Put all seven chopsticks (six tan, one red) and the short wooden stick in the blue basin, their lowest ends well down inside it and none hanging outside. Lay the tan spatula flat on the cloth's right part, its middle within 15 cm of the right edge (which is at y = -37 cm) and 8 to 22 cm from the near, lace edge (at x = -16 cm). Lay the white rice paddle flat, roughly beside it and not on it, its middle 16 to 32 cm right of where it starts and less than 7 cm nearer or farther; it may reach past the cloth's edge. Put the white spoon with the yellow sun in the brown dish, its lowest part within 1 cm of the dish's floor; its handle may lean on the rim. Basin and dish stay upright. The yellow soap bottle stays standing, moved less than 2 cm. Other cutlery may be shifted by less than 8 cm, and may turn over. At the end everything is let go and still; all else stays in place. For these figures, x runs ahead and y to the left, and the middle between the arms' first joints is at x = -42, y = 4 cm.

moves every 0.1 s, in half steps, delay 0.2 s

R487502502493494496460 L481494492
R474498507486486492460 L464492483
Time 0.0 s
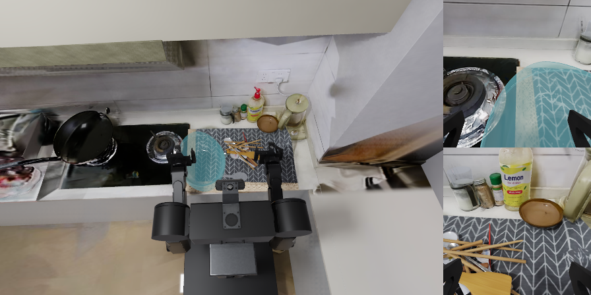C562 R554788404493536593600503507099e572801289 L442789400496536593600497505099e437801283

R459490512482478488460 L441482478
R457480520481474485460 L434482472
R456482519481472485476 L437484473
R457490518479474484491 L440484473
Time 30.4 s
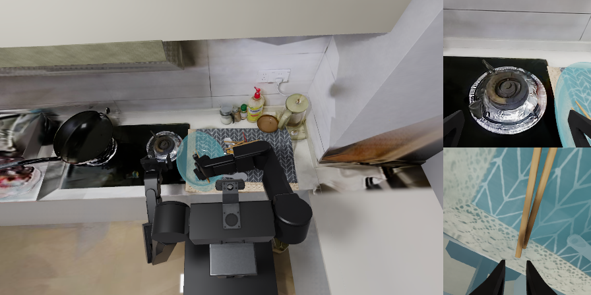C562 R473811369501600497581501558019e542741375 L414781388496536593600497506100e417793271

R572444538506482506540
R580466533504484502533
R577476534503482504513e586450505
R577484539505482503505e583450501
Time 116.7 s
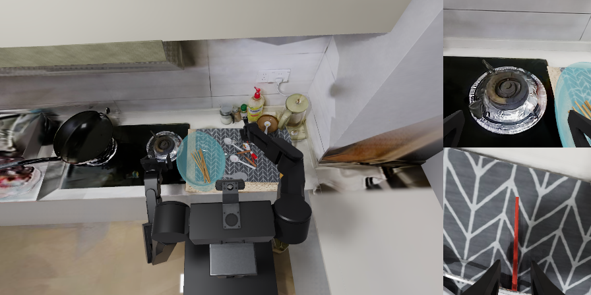C562 R533826437496598521598500522027e577750369 L414781388496536593600497506099e417793271

hold
hold
hold
R497502501
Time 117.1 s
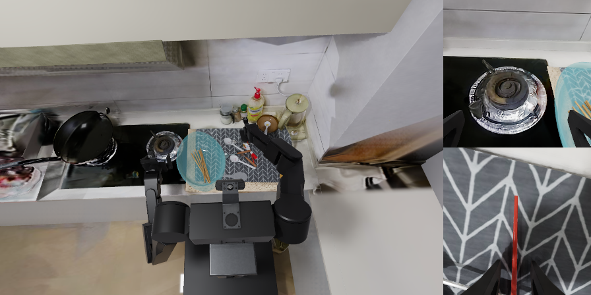C562 R533828437496598520598500522027e577751369 L414781388496536593600497506099e417793271

R497504501
R500504500499502502473
R501502498499502502473
R502502501500502500486
hold
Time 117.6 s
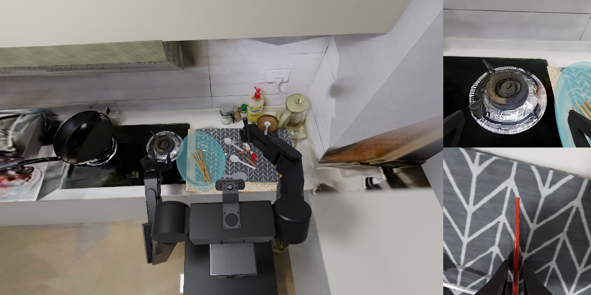C562 R533828437496598520598500521009e576751369 L414781388496536593600497506099e417793271

R500500500
hold
R499488511508500502497
R496476520516500504497
R494462537522502505497
R488450552528500508497
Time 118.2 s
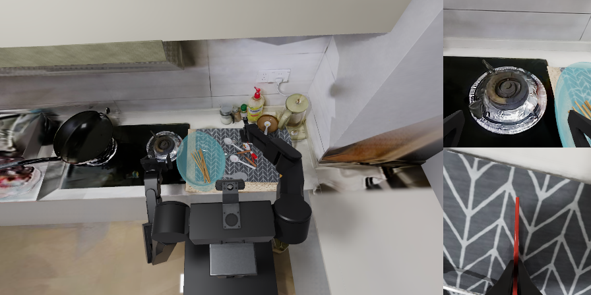C562 R533828439496597524598499520003e576751369 L414781388496536593600497506099e417793271

R493440560532502508497
R495434561535502507497
R491424556539500507497
R492418553543500509497
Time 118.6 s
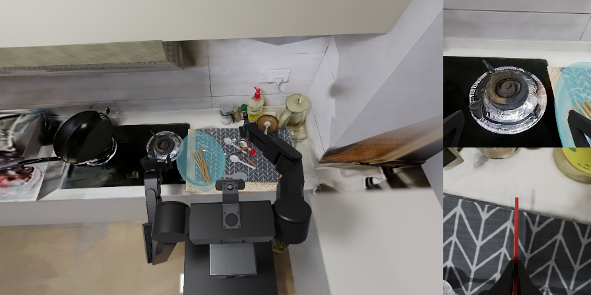C562 R531822447492591541598500519003e577751369 L414781388496536593600497506099e417793271

R498418542543500509497
R507426533541502508497
R506442514539502507497
R505452503536500508497
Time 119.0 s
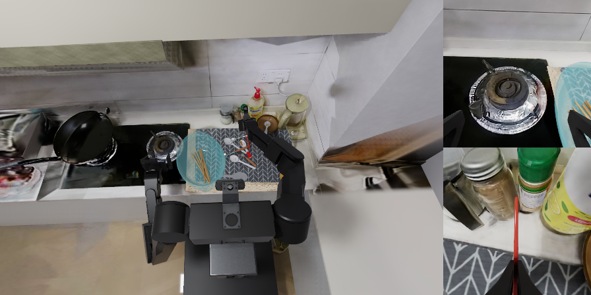C562 R529809458489574566599499517003e579751368 L414781388496536593600497506099e417793271

R496456486515498506497e527518478
R497454480497500501497e523502492
R488446476484500500497
R485448469473496495497
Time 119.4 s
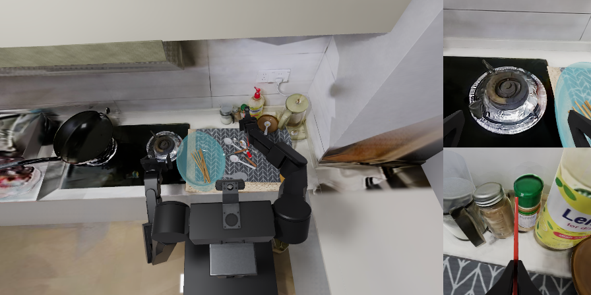C562 R529803457489563577599499515003e583754365 L414781388496536593600497506099e417793271

R486436479473496495497
R490434485478498495497
R494450494488498498497
R490464490488496498497
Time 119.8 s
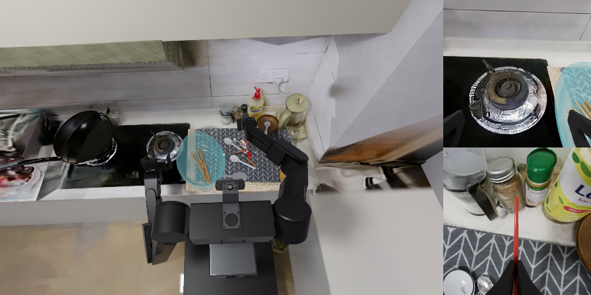C562 R526799450491580560599500515003e583750367 L414781388496536593600497506099e417793271

R491470486486498497497
R492462494490498497497
R487460495492496498497
R483464498494496499497
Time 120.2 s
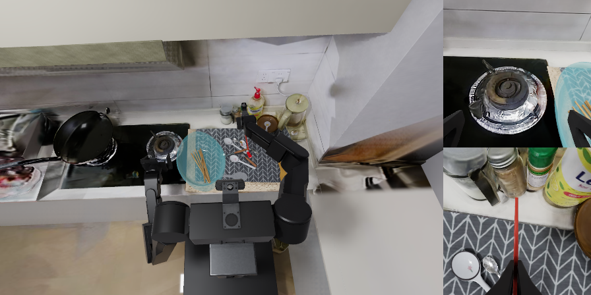C562 R526797446493587549599500514003e583746370 L414781388496536593600497506099e417793271

R482468495494496499497
R484468496494498499497
R487468495494498499497
R488472501
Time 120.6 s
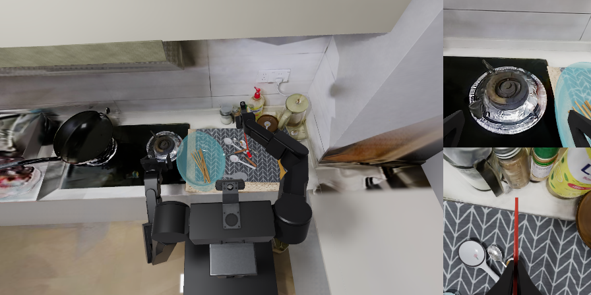C562 R525794443494591541599500515003e582743371 L414781388496536593600497506099e417793271

R490474506
R493478505
R494478506
R494478506
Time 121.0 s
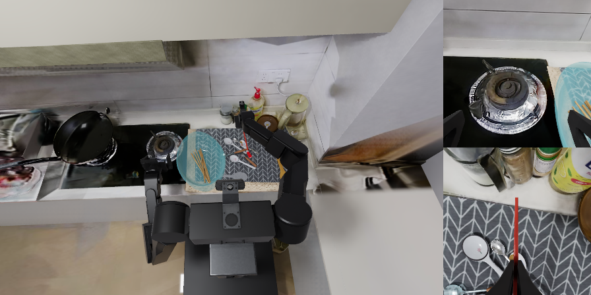C562 R524793442494592538599500515003e581741372 L414781388496536593600497506099e417793271

R494482506
R496490503
R496496498
R496498498
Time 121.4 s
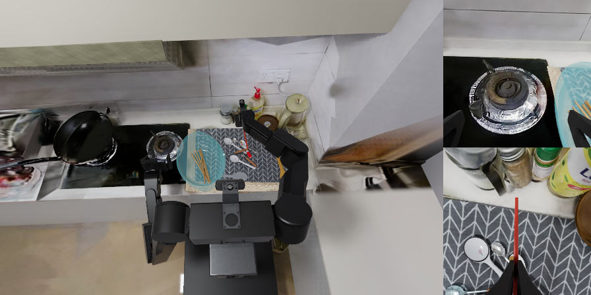C562 R524791444494592539599500515003e581740372 L414781388496536593600497506099e417793271

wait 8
R477500483497498501497
R453500464
R430500454497496501497
R423502448496492498497
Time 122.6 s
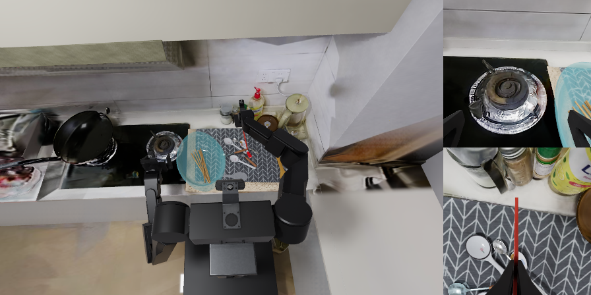C562 R522791442495592538599500514003e580740373 L414781388496536593600497506099e417793271

R431506450496494498497
R464508470
R466508471
R461510463496500498497
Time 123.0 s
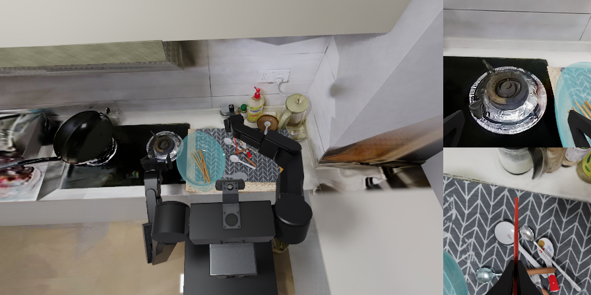C562 R509789433493593536599500517003e573740374 L414781388496536593600497506099e417793271

R436510450494494499497e460496508
R449506464497494501497e468492508
R458500469
R461496470498500499497
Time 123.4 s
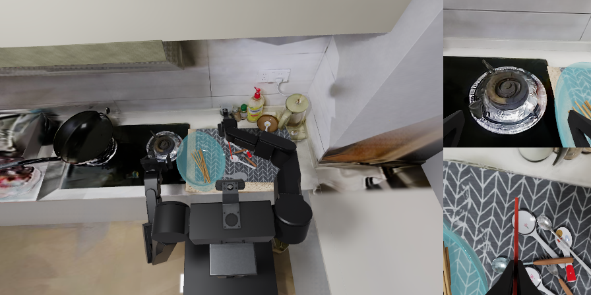C562 R500791425493594533598501518003e568741375 L414781388496536593600497506099e417793271

R442498460
R451498469
R455498469500494500497
R462500469497500496497e462482507
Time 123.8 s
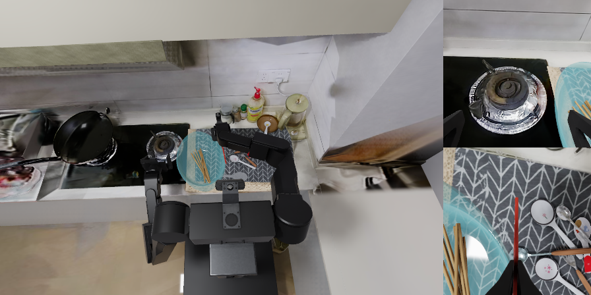C562 R491790419493595532598501519003e561740376 L414781388496536593600497506099e417793271

R448502461e449480507
R452492475
R459512476499496502497
R468536474
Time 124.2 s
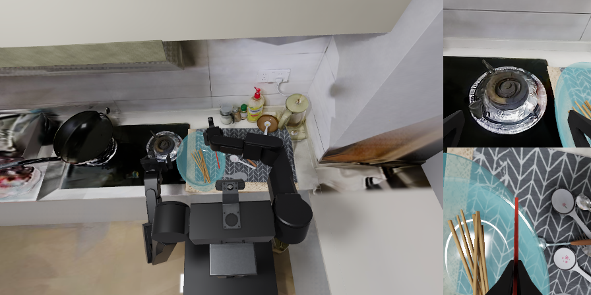C562 R482790412494595530598500520003e553738377 L414781388496536593600497506099e417793271

R463548467495502497497
R469576468493500496497
R494588490
R519592503495508497497
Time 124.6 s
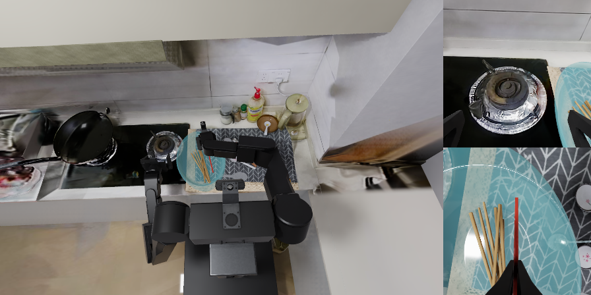C562 R472793406492595530597501524003e546740376 L414781388496536593600497506099e417793271

R522572505495510497497
R520556506496508498497
R515548510
R516550504498506499497
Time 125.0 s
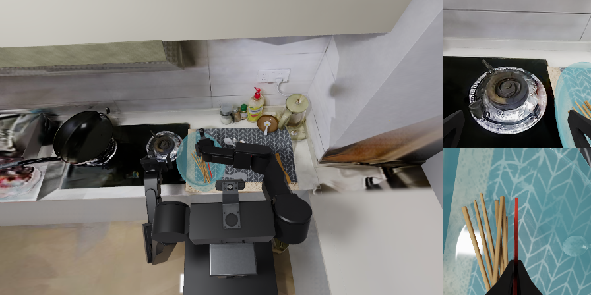C562 R472805405492595529597501524003e543749372 L414781388496536593600497506099e417793271

R513548500496506498497
R512538499496506498497
R512532504496506498497
R507530499
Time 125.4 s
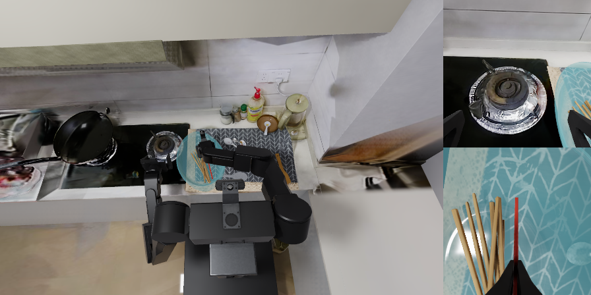C562 R472811405492595530597501523003e543752371 L414781388496536593600497506099e417793271

R508534498
R509536496
R508534498
R510526498498504499517
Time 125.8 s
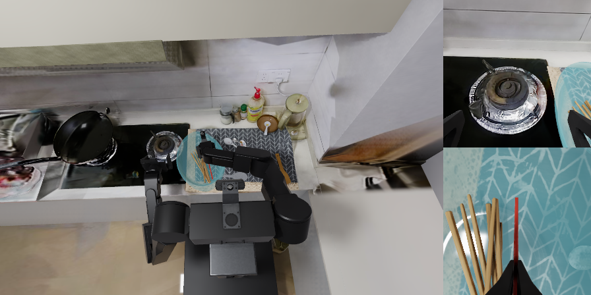C562 R472814406492595530597501523003e543754370 L414781388496536593600497506099e417793271

R508520498498504499517
R508518498496504498514
R508518498
R507518499
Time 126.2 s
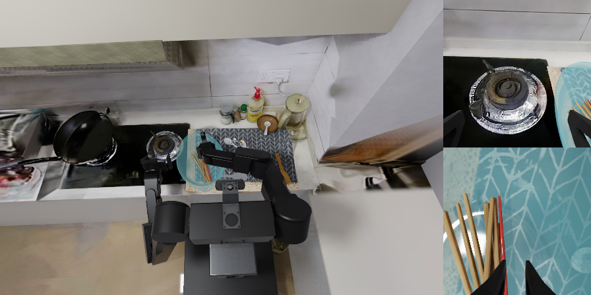C562 R472815406492595530597500523018e543755369 L414781388496536593600497506099e417793271

R509518500
R508514498
R505508498
hold
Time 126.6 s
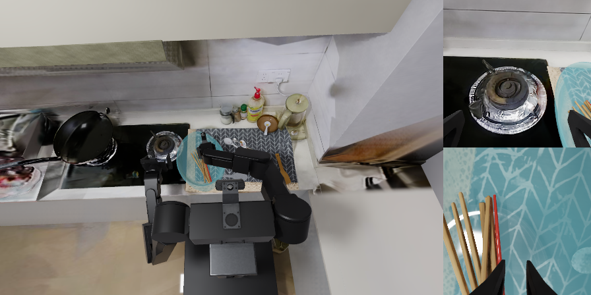C562 R473817406493595529598500522019e542755369 L414781388496536593600497506099e417793271

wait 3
R502480501502490501500
R500458500504478502500
R504430505507466504500
R510406515509462505500
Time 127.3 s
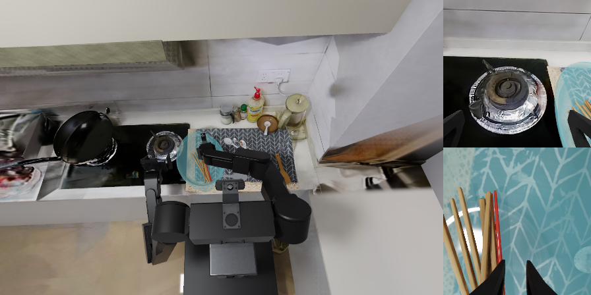C562 R472817404492596527597501525019e544755369 L414781388496536593600497506099e417793271

R526404507509460505540
R531414489508458506540
R549440472506458506540
R562456465507460504520
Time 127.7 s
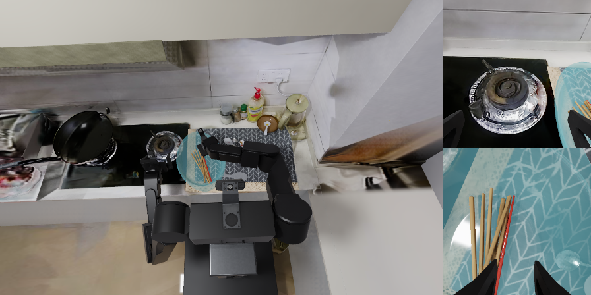C562 R474802405482595527587503550043e554747374 L414781388496536593600497506099e417793271

R547472475504476502508
R546482473504474502500
R547486464504464505500
R548488473504476502500e568492486
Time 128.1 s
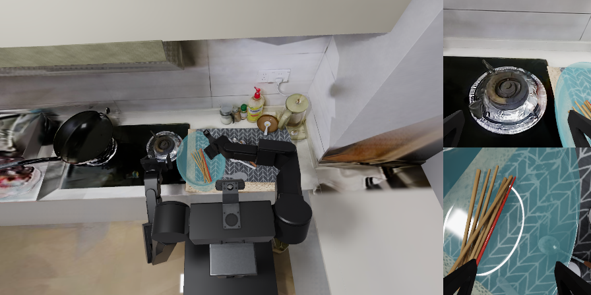C562 R483797400473593524574504568072e570743374 L414781388496536593600497506099e417793271

R562494481504478500500e574492480
R554494463504466505500
R546498465501478503500
R559504470502480501500
